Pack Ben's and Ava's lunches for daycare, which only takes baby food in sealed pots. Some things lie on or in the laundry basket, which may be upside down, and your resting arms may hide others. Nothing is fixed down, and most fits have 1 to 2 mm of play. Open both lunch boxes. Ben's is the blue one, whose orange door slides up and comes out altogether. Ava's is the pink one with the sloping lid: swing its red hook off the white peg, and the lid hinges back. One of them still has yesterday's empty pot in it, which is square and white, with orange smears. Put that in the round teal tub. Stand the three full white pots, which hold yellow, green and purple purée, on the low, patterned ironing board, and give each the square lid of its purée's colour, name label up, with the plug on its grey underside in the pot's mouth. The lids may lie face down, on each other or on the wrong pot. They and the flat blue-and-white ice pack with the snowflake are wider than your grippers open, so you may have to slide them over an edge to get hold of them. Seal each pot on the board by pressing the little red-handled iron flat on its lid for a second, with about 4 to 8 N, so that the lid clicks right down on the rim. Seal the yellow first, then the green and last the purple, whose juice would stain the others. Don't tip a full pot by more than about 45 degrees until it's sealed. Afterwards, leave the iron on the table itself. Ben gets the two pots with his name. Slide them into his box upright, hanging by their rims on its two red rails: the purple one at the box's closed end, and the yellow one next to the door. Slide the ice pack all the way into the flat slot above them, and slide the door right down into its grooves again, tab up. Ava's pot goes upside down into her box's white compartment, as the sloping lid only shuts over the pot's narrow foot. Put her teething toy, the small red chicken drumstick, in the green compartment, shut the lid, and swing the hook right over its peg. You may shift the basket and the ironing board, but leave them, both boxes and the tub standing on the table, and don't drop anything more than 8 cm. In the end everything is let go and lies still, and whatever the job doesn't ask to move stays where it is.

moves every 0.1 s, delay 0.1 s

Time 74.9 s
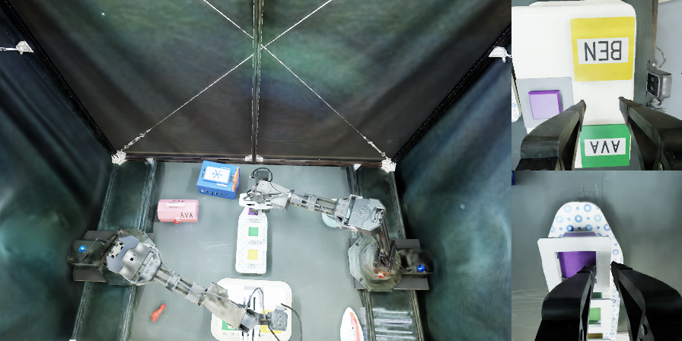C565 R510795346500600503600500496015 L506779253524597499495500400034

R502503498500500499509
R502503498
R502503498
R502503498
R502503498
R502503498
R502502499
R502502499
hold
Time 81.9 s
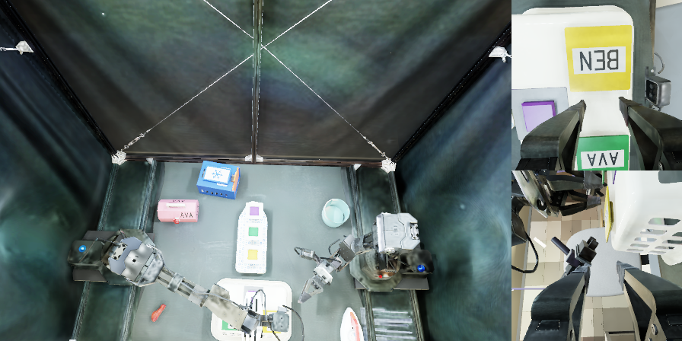C565 R543779265425501434501600500024 L508782252526597497494499400034

L498510501
L498510501
L499510502
L499508501
L499505501
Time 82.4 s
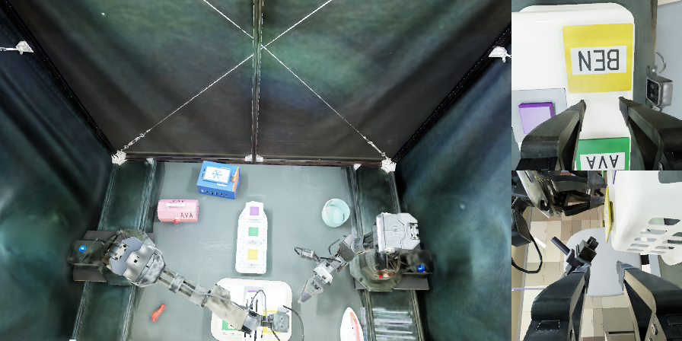C565 R543779265425501434501600500024 L508784252525597498494499400034

L499502501
L499502501
hold
hold
L507498500
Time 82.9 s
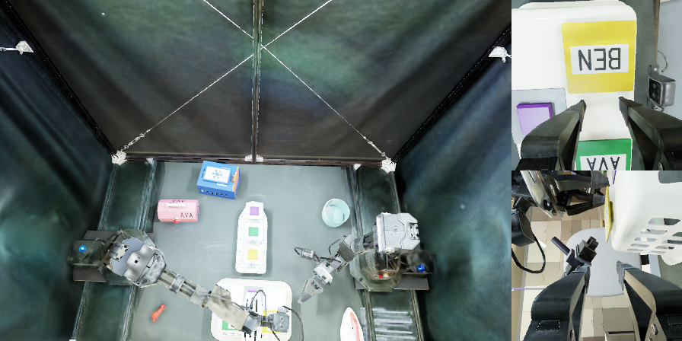C565 R543779265425501434501600500024 L507785252524597498494499400034

L515496502500499498500
L520494502
L521494502
L520494503
L519494502
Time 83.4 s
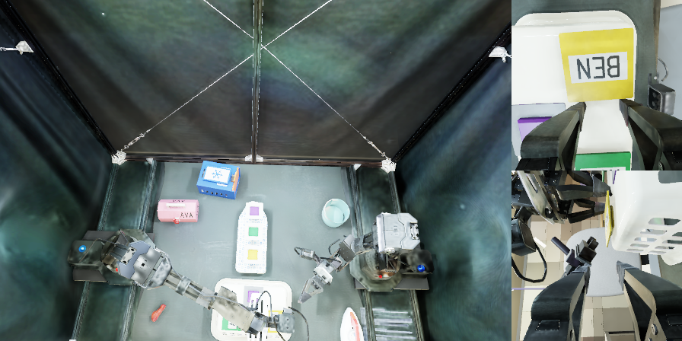C565 R543779265425501434501600500024 L513785251524597499494500400034

L519494502
L519493502
L514493501
L509493502
L503492500
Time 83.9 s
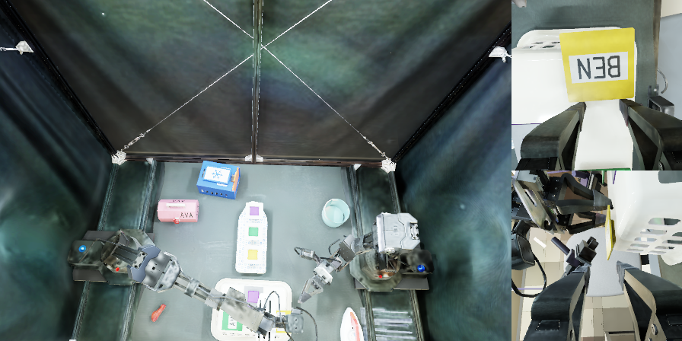C565 R543779265425501434501600500024 L518785251524597499495500400034

L500489499499501498500
L497485499
L493479500
L491475500499500499500
L490473500499500499500
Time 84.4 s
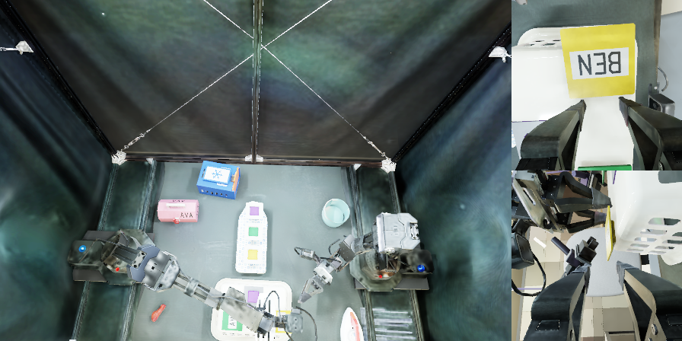C565 R543779265425501434501600500024 L516784252523597499494500400034

L494478500
L497482499
L499485498
L499486498
L499486497
L500485498
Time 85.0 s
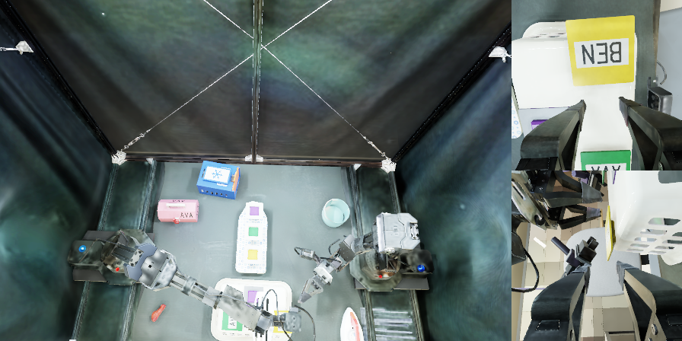C565 R543779265425501434501600500024 L515781252522597499495500400034

L499489498
L499493498
L500498499
hold
hold
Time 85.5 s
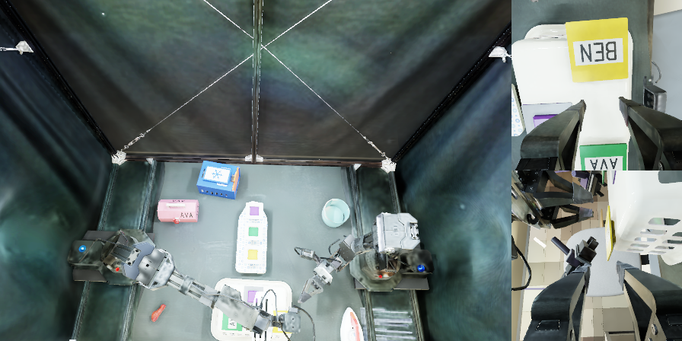C565 R543779265425501434501600500024 L514778252524597498494500400034

hold
R490504492500498501500
R481509484500497502500
R478507481500496503500
R481504482500497502500
R483500486
R484499488
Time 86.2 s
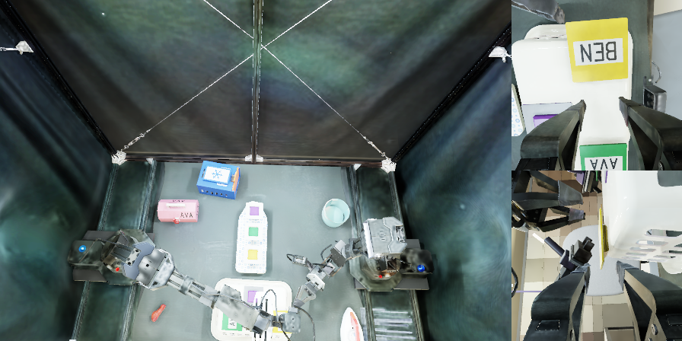C565 R537783259427500431500600500024 L514778252524597498494500400034

R489498492
R493498496
R497499498500500501489
R500500499500500500489
R500499499499500500480
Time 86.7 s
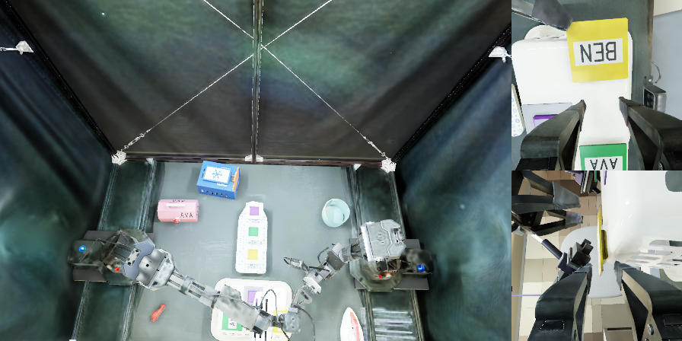C565 R535783257427501431501600500017 L515778252524597498494500400034

R500499498500500500485
R500498498
R500499498
hold
R500498499
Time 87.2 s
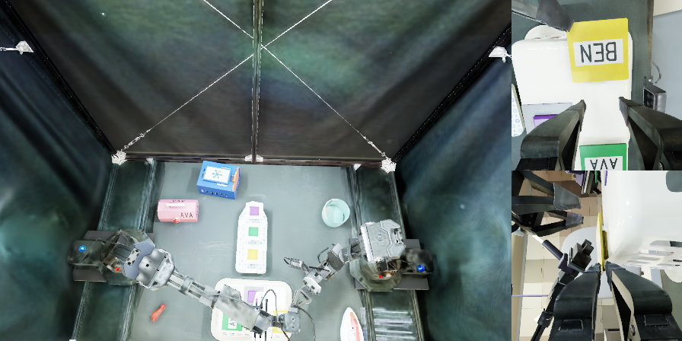C565 R535783257427500432501600500002 L515778252524597498494500400034

R500492500500500501498
R500486501500500502498
R501483502
R504483503500499500498
R503488502
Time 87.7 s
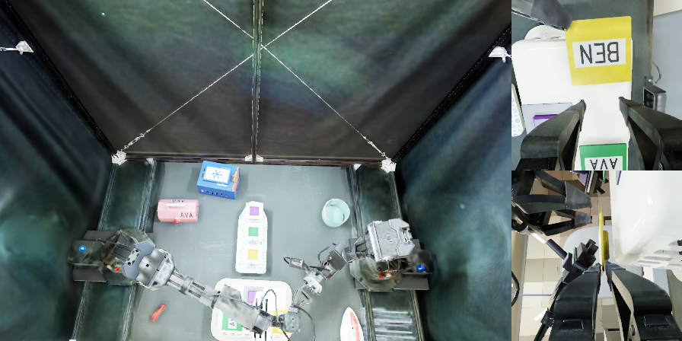C565 R535779257428500431500600500002 L515778252524597498494500400034

R501493503
R499497503
R499498503
R499497503
R499498502
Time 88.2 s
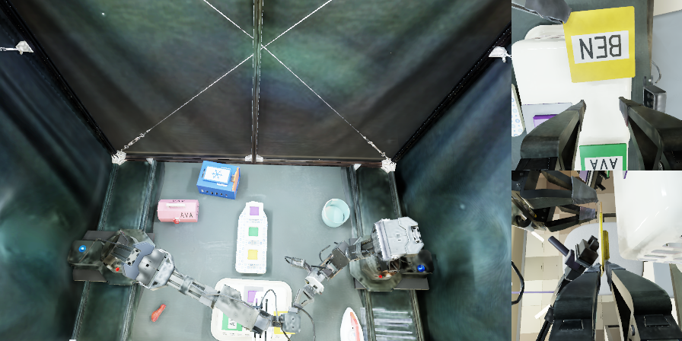C565 R536778257428501430501600501002 L515778252524597498494500400034

R498497502
R499498501
R499498501
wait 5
L485500500
L470500500
L471498499
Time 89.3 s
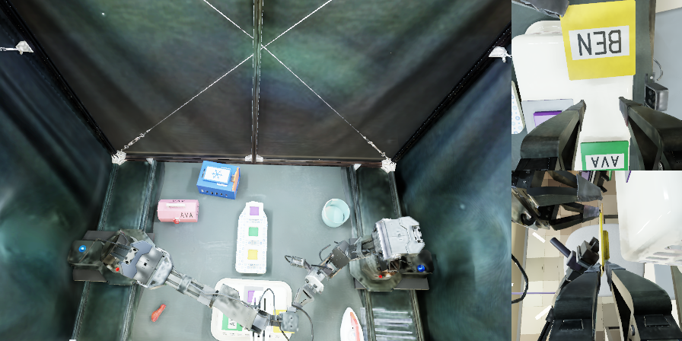C565 R536777258428501431500600500002 L510778253524597498495500400034

R495500513 L469499499
R490501527 L464501501
R485500536500502500498 L463502501
R485500536 L461502501500500501500
R485501535 L460504501
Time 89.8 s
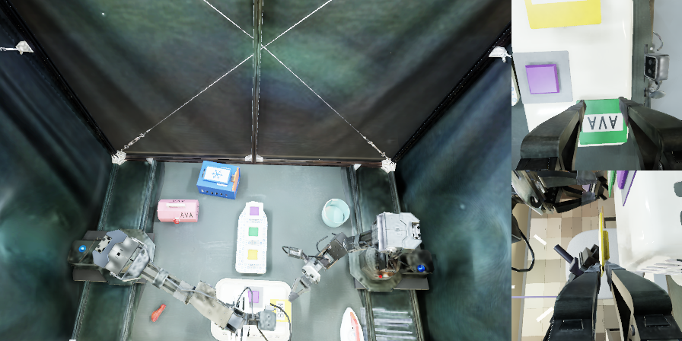C565 R533777267427500432501600500002 L496777253525597498494499400034

R486502535 L460504501
R484502537 L461507502
R484501537500500501498 L460510501
R484501536 L463512502
R485502537 L478510501
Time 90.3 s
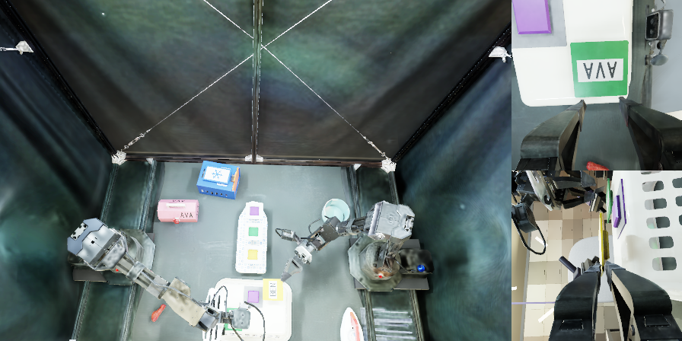C565 R527777283427500432501600499002 L479777254525597497494499400034

R484502538500501500498 L491508501
R485502536 L498507501
R485505537 L500507500
R484507536 L500507500
R485508535 L500506501
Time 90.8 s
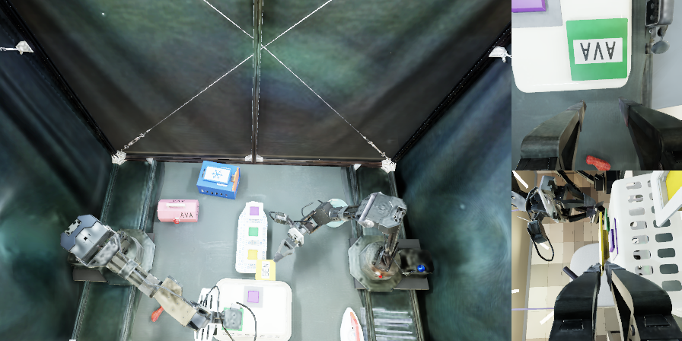C565 R522778298426500432501600499002 L475778254525597497494499400034

R489506524 L500506501
R492508517 L500506500
R493511514 L500506500
R493512514 L500504500
R493510513
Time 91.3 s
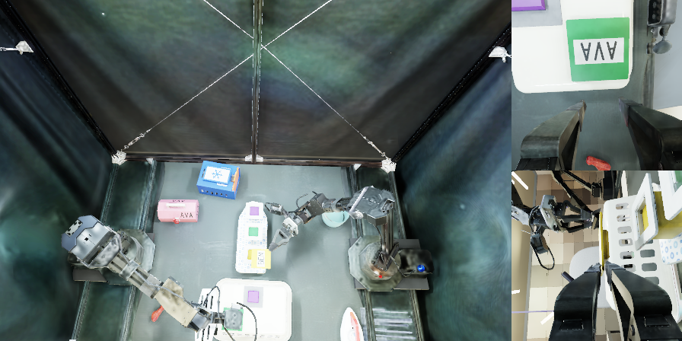C565 R518782307427500432502600498002 L475779254524597498494499400034

R494508511
R495506510
R495506509
R495506509
R495506508501501501498
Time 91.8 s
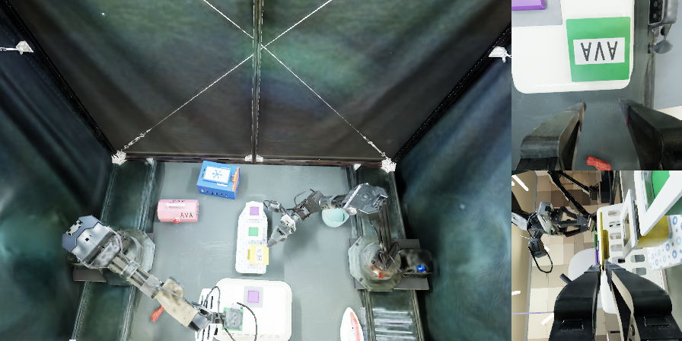C565 R517786311427500432502600498002 L475779254524597498494499400034

R495504507
R496502505
R497502504
R497501503
R497500504
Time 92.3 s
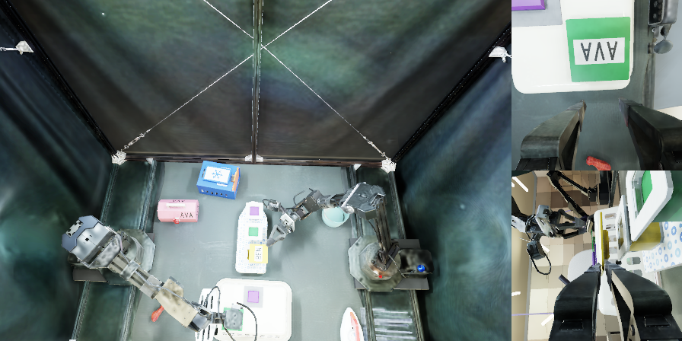C565 R517787312426500433502600498002 L475779254524597498494499400034

R497500503
R497500503
R498500503
R498499502
hold
hold
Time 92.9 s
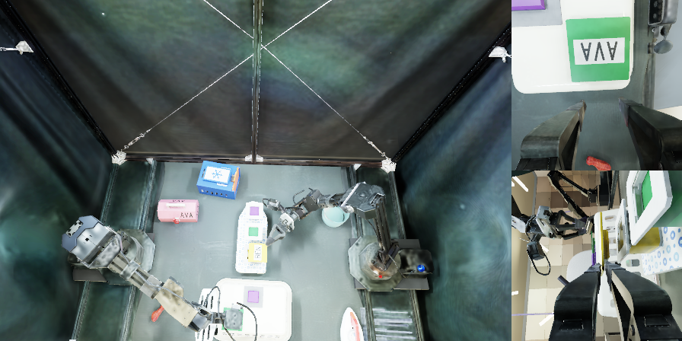C565 R516787313426500433501600499002 L475779254524597498494499400034

hold
R497505498
R495510495500498500498
R496512495
R498510495
R499506496
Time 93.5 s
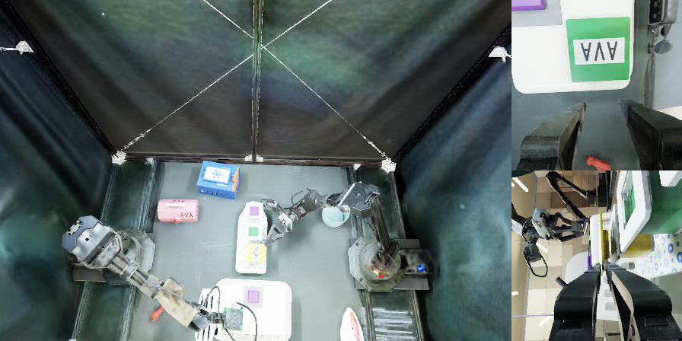C565 R515790313426500433501600499002 L475779254524597498494499400034

R500503496
R500500496
R501500498500500500498
R501499498
R501500497
R501500497499499500514
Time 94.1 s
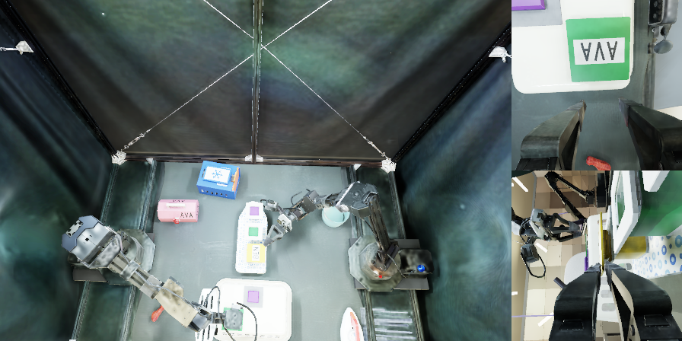C565 R514791313426500433501600499002 L475779254524597498494500400034

R501500497499499500510
R501500497500499500507
R501500498
R501501497
R501501498
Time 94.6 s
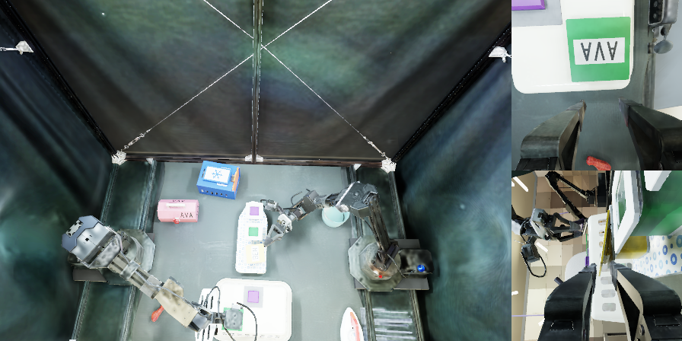C565 R515791313426500433500600499011 L475779254524597498494500400034

R507499502
R512496506
R514496505500501500488
R512495505500502500488
R508494490
R504494479500499501500
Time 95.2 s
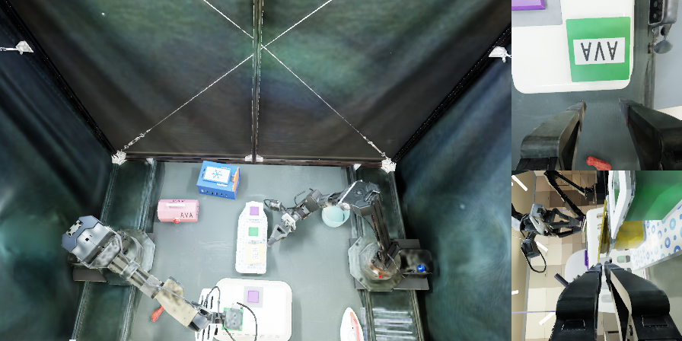C565 R519791313426500433501600499000 L475779254524597498494500400034

R501494472
R500495470
R500495482
R500496493
R499499501
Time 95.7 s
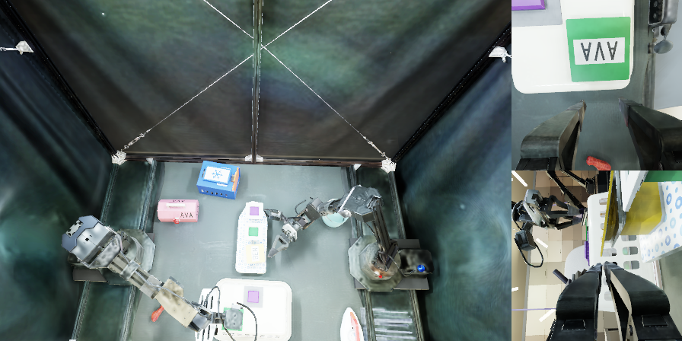C565 R519790303428500431501600498000 L475779254524597498494500400034

R498502504500502500500
R495502504
R492501503
R489501503
R488501502
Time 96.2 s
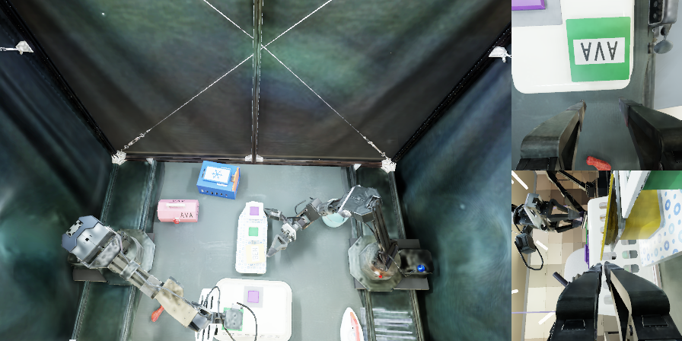C565 R517790304426500432501600499000 L475779254524597498494500400034

R488501501
R488500501
R492500502
R495500501
R498498503
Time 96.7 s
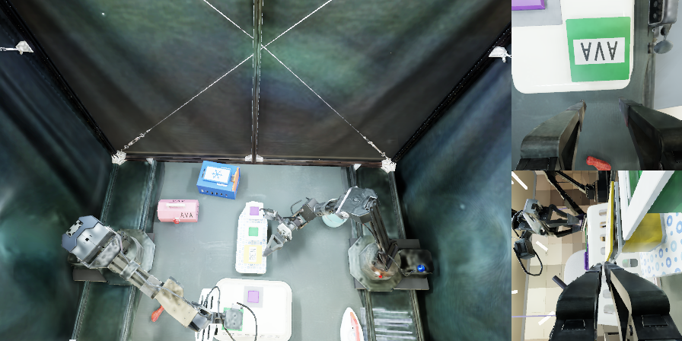C565 R514790304426500432501600499000 L475779254524597498494500400034

R499496503
R504493503
R509492503
R511492502
R509493503
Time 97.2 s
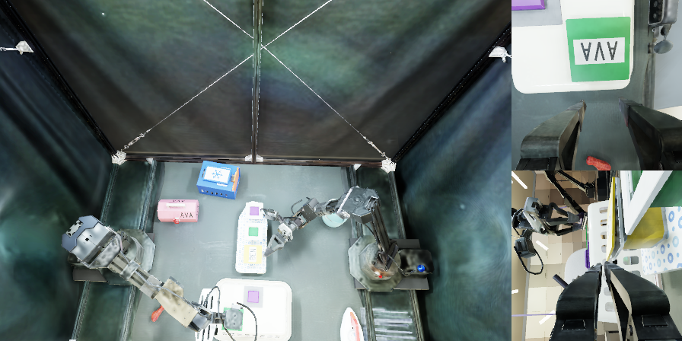C565 R516790304427500432502600498000 L475779254524597498494500400034

R507493502
R508494502
R509493502
R510493502
R509494502
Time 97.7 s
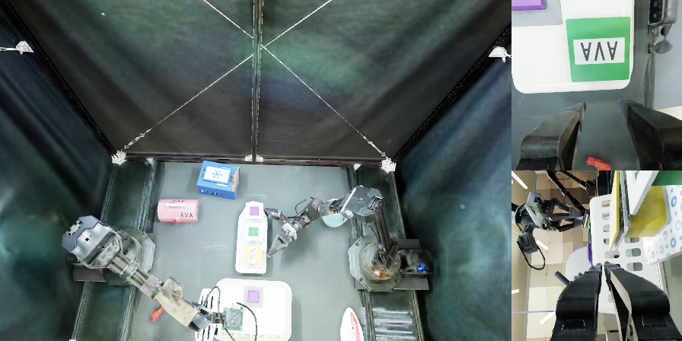C565 R519788304427500432502600498000 L475779254524597498494500400034

R506495502
R503496502
R502496502
R502496502
R501496502
R501496502
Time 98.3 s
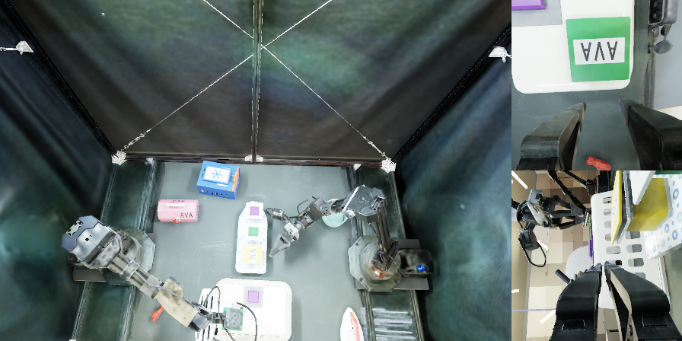C565 R520788304427500432501600498000 L475779254524597498494500400034

R501498502
R501499502
hold
hold
hold
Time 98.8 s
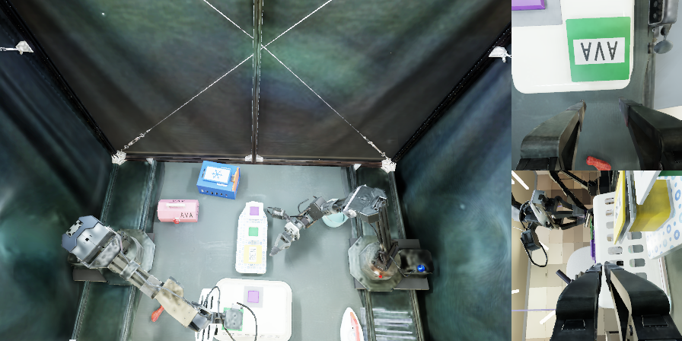C565 R521787304426500432501600498000 L475779254524597498494500400034

R507488487501500500522
R514476474500500500522
R519479465500500500516
R520488460
R517496466
R517499467
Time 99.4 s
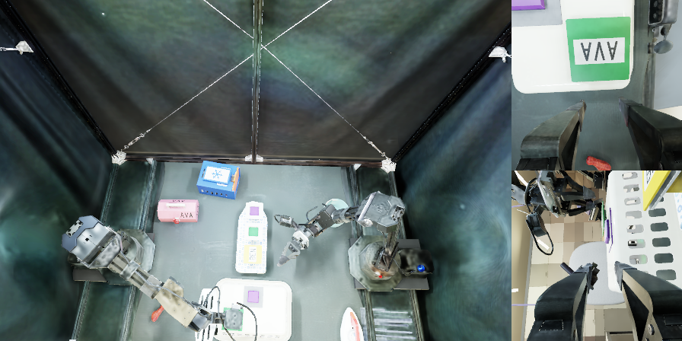C565 R528779292426499433500600499021 L475779254524597498494500400034

R519501466500500499500
R517502468
R518504467
R518504468500501499500
R517504469
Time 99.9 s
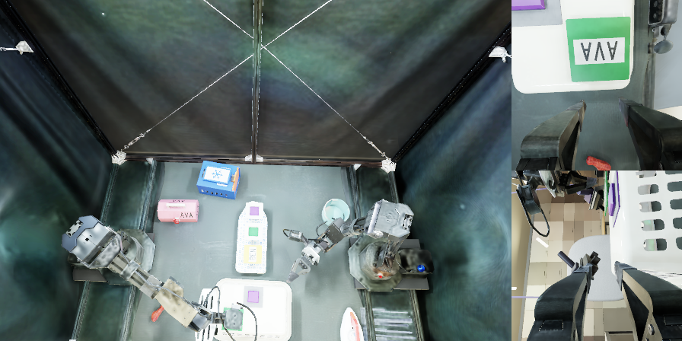C565 R536779278425499434499600500021 L475779254524597498494500400034

R511503479
R509504483
R509503485
R509503484
R508504485
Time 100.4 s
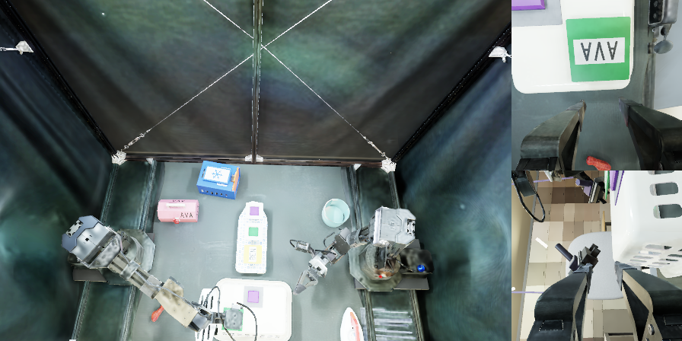C565 R540778270425499434498600500021 L475779254524597498494500400034

R507504488
R506504489
R506504491
R505504491
R505504491
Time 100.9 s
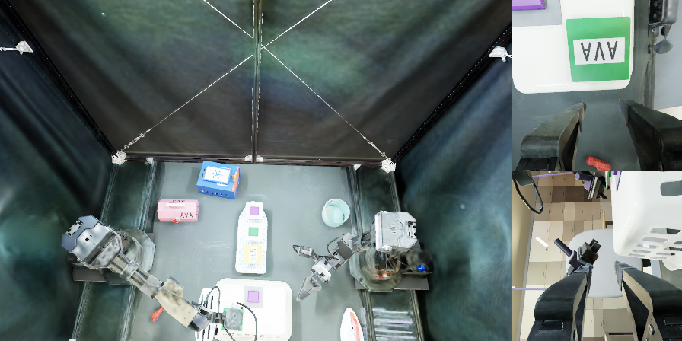C565 R542778266425499434498600500021 L475779254524597498494500400034

R505504492
R503503495
R502504497
R502504498
R502504497
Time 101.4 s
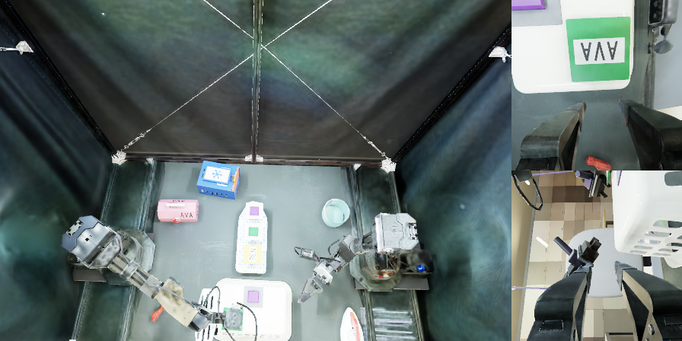C565 R543778265425498434498600500021 L475779254524597498494500400034

R502505497
R502505498
R501504499
R501502499
hold
hold
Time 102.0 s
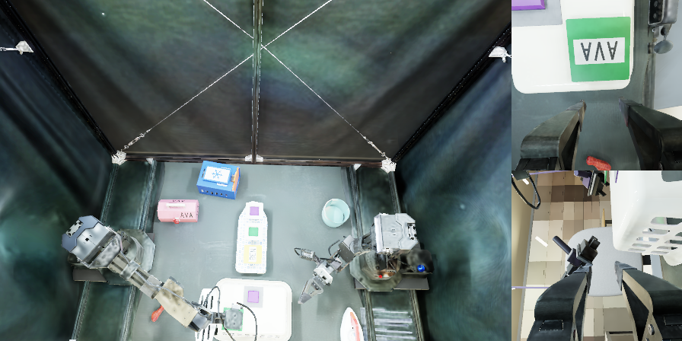C565 R543779264425499434499600499021 L475779254524597498494500400034

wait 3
R497497501504500496500
R495493503508500492500
R497491502511500490500
R498491501513501490500
R497493501509501494500
R496494500505500499500
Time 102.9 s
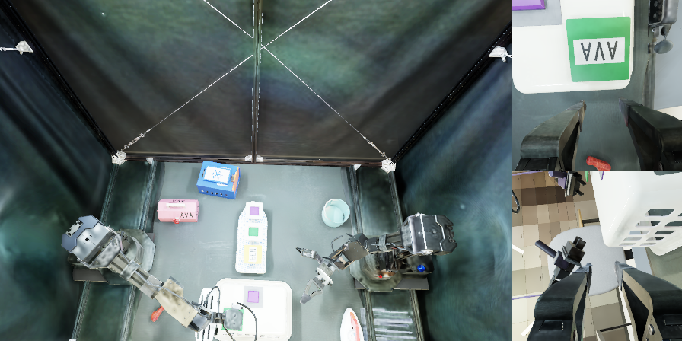C565 R544778264427521435517598512021 L475779254524597498494500400034

R495494501
R494493501
R493493501
R493493501
R495495501
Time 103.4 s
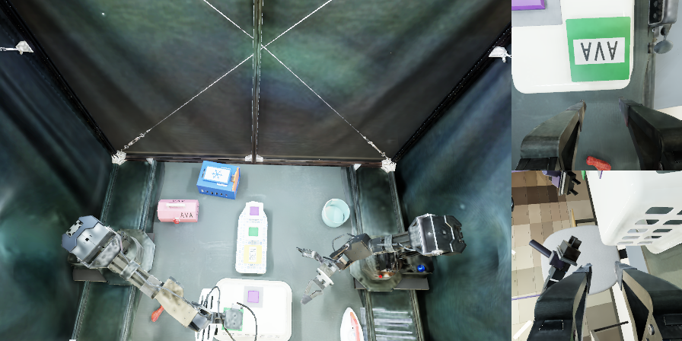C565 R544778264427521435516598514021 L475779254524597498494499400034

R497497501
R498499501
R499499501
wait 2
R500502501498500502500
R501505501496500503500
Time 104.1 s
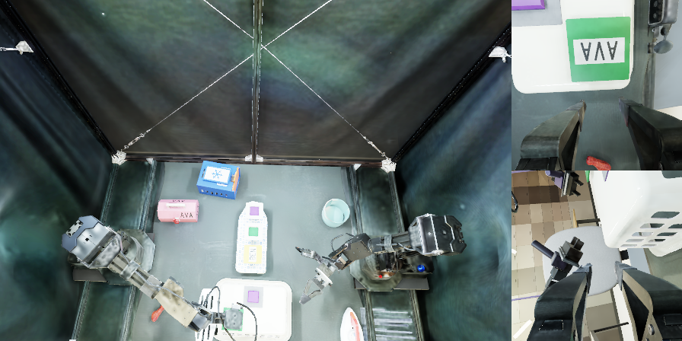C565 R543777264427520435515598514021 L475779254524597498494499400034

R503509502494500503500
R505510502494501502500
R506510502495501501500
R505507500494500506500
R503502499492501511500
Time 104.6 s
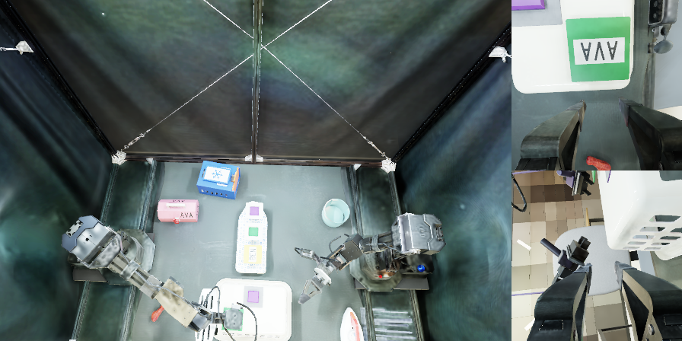C565 R543779264426509433506600506021 L475779254524597498494499400034

R503501499493501508500
R505502500496500502500
R505503499
R505503499
R505503499
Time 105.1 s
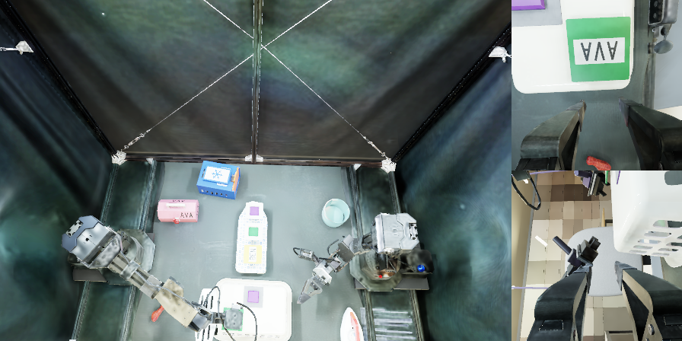C565 R542779265425499433499600500021 L475779254524597498494500400034

R504503500
R504503500
R503502500
R502501500
hold
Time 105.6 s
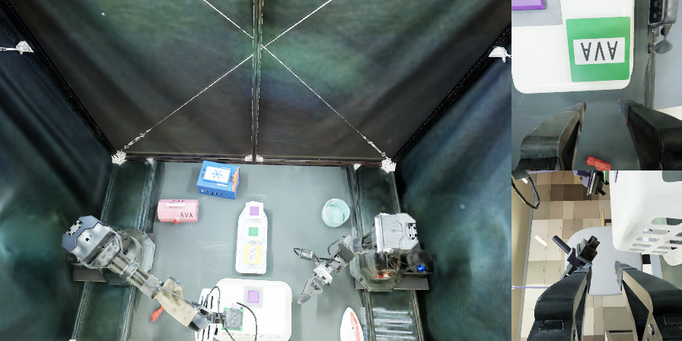C565 R543779264426500433500600500021 L475779254524597498494500400034

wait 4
L501504500
L503508501500499500500
L503510500
L501508501
L501508501
L502508502
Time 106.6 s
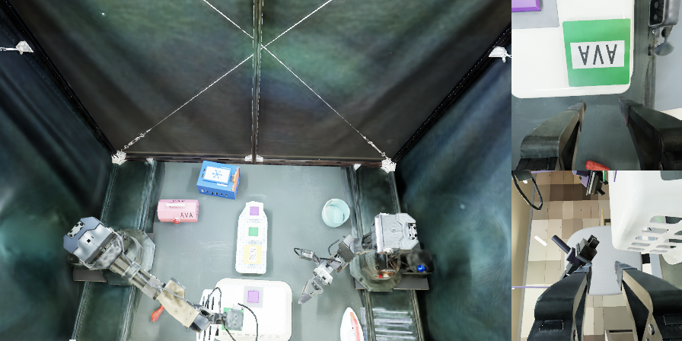C565 R543779264426500433500600500021 L476782253524597498494499400034

L502510502
L503509502501499501500
L502507503
L501503503
L501501503
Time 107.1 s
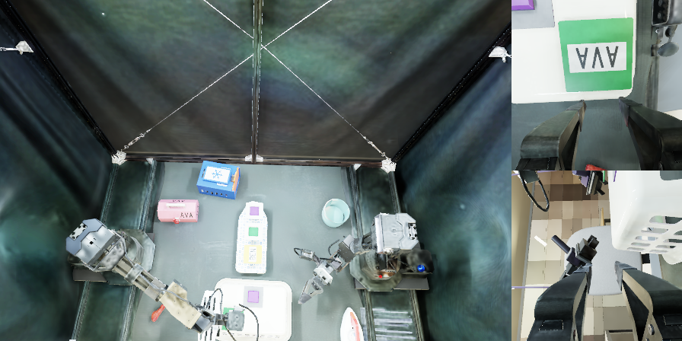C565 R543779264426500433500600500021 L476785253523597499494500400034

L501501503
L502500503
L501501503
L501501502
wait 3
L507498499
L514497498500500499500
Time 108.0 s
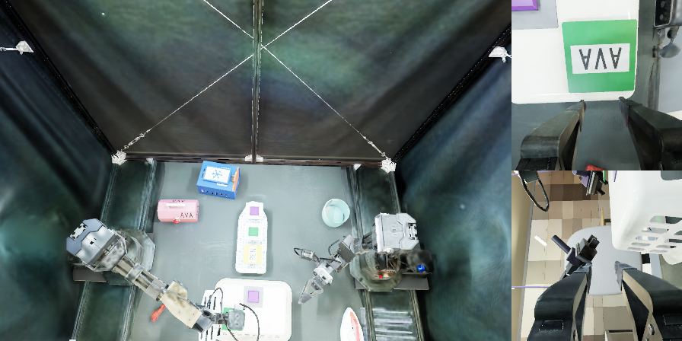C565 R543779264426500433500600500021 L476785254523597499495500400034

L518495497
L518494497
L518495497
L518495498
L517495497
